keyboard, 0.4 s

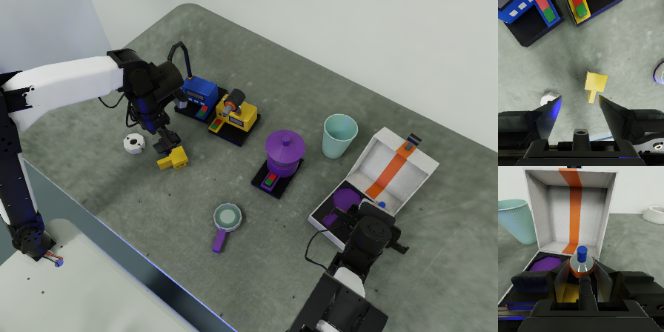R 299 774 323, 50 45 74, 82 1 -57, 42. L -218 738 494, 0 100 0, 59 0 -81, 71. Camera 821, 0 87 50, 100 0 0

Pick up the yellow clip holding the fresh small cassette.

R> x11 L> d29 f2 s13 e7 x4
